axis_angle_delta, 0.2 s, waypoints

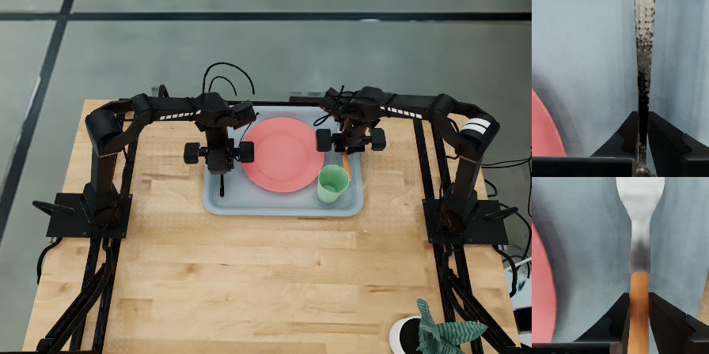R 204 -194 43, -1 1 -100, 4 -100 -1, 12. L 150 159 40, -22 -1 -98, -4 100 0, 5. Camera -318 30 1043, 40 0 -92, 2 -100 0

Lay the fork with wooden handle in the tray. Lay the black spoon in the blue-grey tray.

right position: 0.6 0.8 -1.3; rotation: 0.02 -0.49 -0.87 1.3; gripper: 0.0
left position: 1.1 -0.2 -1.1; rotation: 0.02 -0.45 -0.89 1.2; gripper: 0.0
